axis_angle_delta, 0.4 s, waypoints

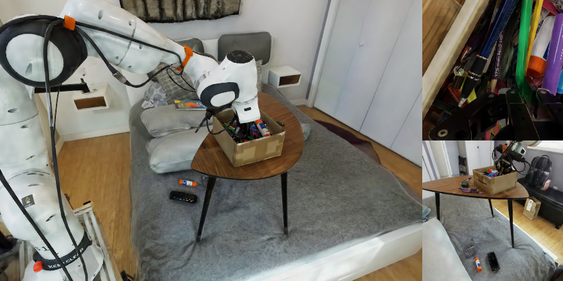R 657 -34 67, 31 15 -94, 90 27 34, 8. Camera 138 -533 552, 47 66 -58, 81 -58 -1

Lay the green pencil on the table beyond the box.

position: -0.2 -0.1 1.6; rotation: 0.43 0.17 -0.89 3.8; gripper: 0.0
